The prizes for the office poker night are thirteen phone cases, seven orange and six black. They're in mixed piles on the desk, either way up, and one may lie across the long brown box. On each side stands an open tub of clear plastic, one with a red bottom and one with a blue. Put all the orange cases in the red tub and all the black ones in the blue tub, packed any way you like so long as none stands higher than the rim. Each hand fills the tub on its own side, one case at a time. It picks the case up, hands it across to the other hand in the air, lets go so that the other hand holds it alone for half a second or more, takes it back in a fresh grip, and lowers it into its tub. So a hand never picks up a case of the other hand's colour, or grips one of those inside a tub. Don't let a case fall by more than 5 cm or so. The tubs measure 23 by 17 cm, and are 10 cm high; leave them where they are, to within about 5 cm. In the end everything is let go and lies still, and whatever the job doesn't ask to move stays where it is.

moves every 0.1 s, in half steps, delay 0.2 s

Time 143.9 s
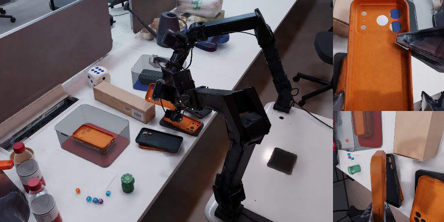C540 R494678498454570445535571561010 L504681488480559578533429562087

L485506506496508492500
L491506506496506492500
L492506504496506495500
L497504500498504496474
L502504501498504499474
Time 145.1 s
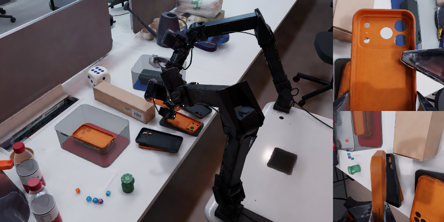C540 R494678498455570445535571561019 L501682489486562577532429563074

R500500500500500500510
R510484513500500500540 L491484496495500504490
R521468526500500500539 L479472492488500506490
R532466517512500501524 L460478483483498510490
R536472502520498503505 L448496473479498512490
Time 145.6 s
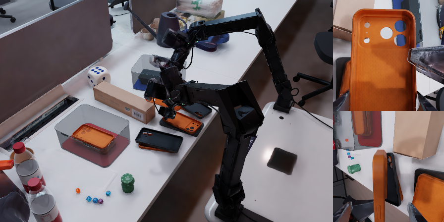C540 R496676500455570445535571562082 L499679489486564576533431564074

R524492488519498502500 L444510468477500510490
R511510486513500500500 L444510471480500510490
R501520488510502497500 L439510472480500510490
R497514488510500500500 L433512470479500512490
R496512485509500502500 L431514466478500513490
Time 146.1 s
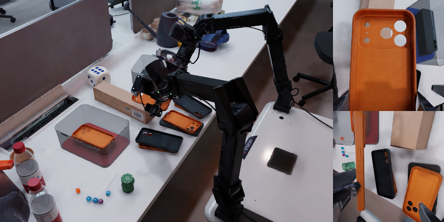C540 R501673500454576454534563570087 L486678483480573566538444574074

R498510489507502500500 L454512475483500510490
R497510490507502500500 L460508477485502506490
R497508490506502502500 L454508478485502506490
R497524468518502503500 L437510471482500511490
R497536448528502503500 L432512467479500512490
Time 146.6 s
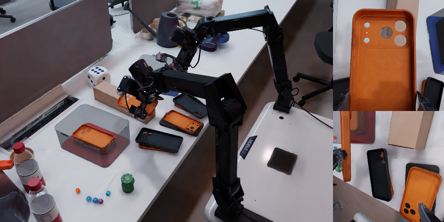C540 R501676496453579459533558575087 L470680477474580555542458581074

R497532450525502504500 L448508473483500510490
R495536456528504503500 L449508472483500510490
R492546457532506504500 L440510470480500510490
R496542459528504503500 L448510473481500508490
R496540459526502502500 L452510474482500507490
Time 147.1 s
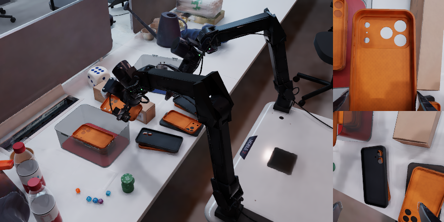C540 R501682485451584476530542585087 L457682472469584545545471584074

R492538464528504503500 L452508477484500508490
R493540460529506504500 L446508472483500510490
R496536452529504504500 L444510468480498510490
R494534455529504504500 L446514472481500508490
R494538461529506504500 L448520473483500510490
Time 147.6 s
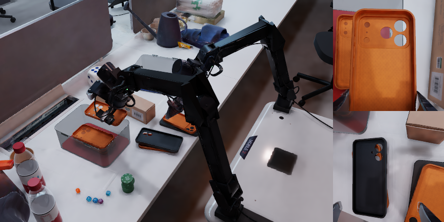C540 R501691473450586494528523593087 L444684466463586534546485587074

R498536466528506503500 L456532475484500508490
R499532472525506504500 L460540477487498508490
R498528479520504503500 L468548486491500506490
R498528483518504503500 L477554490494500505490
R499540484516504502500 L489562494
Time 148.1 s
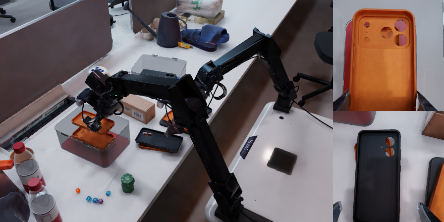C540 R500698464447585510528506596087 L434692462459587526547497588074

R499552484516504502500 L494564498
R497542490510504503500 L494538498500498503515
R496526499506504505500 L494512498500498503515
R494508505504506505500 L497498498500498503510
R496506505503504502500
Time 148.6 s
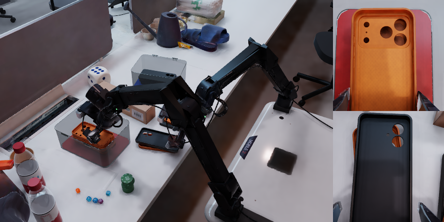C540 R501707461447583516528499596087 L433703461458587525548498588087

R498506503 L500476497
R498506503 L500450497
R498506503 L501436496
R498506503 L502438494
R499504504 L505450494
